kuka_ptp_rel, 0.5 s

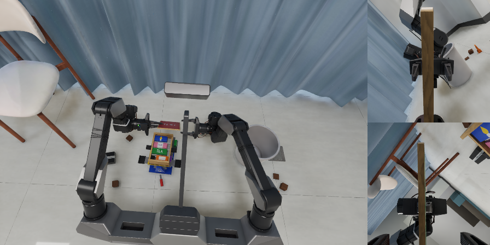R joints 21 146 -81 -75 74 114, 384 3 332, -3 99 9, -75 4 -66, 65. L joints -7 122 -52 -55 -66 92, 380 126 347, 16 -96 -24, -75 4 -66, 6. Camera -122 -13 1284, 49 1 -87, 6 -100 2

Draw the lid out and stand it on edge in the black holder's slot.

R: PTP_REL {A1 -6.90, A2 -3.82, A3 7.96, A4 2.07, A5 1.14, A6 -5.13}
R: GRIP(65.0)
L: PTP_REL {A1 5.38, A2 -1.71, A3 1.58, A4 5.56, A5 4.99, A6 1.63}
L: GRIP(0.0)
